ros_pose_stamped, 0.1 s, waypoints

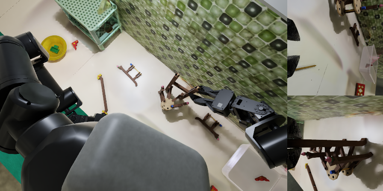R 380 -40 219, -10 70 -71, -99 -14 0, 16. L 69 85 48, 48 -77 -42, -85 -53 1, 26. Camera 160 37 851, 11 10 -99, 67 -74 0
right_pose: {position: {x: 0.3804, y: -0.0397, z: 0.2192}, orientation: {x: -0.698, y: 0.606, z: 0.286, w: 0.250}}
right_gripper: {position: 0.0160}
left_pose: {position: {x: 0.0691, y: 0.0848, z: 0.0480}, orientation: {x: 0.738, y: -0.405, z: 0.470, w: 0.267}}
left_gripper: {position: 0.0261}

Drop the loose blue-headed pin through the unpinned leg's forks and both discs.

right_pose: {position: {x: 0.3801, y: -0.0392, z: 0.2195}, orientation: {x: -0.699, y: 0.608, z: 0.285, w: 0.247}}
right_gripper: {position: 0.0000}
left_pose: {position: {x: 0.0336, y: 0.0824, z: 0.0431}, orientation: {x: 0.752, y: -0.416, z: 0.443, w: 0.254}}
left_gripper: {position: 0.0256}
